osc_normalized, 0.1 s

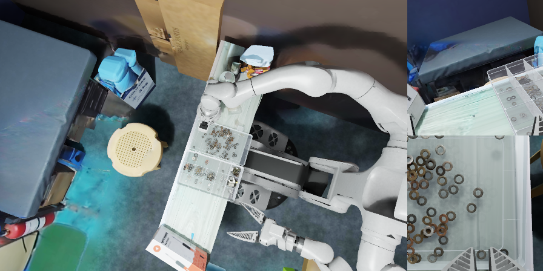R 610 -84 26, 0 16 -99, 100 3 1, 14. L 360 269 158, 93 2 -37, -11 -95 -30, 119. Camera 556 99 1278, 4 -9 -99, -94 -34 0

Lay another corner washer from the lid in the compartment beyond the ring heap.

[0.001, 0.005, -0.006, 0.000, 0.000, 0.000, 0.75, 0.000, 0.000, 0.000, 0.000, 0.000, 0.000, -0.98]
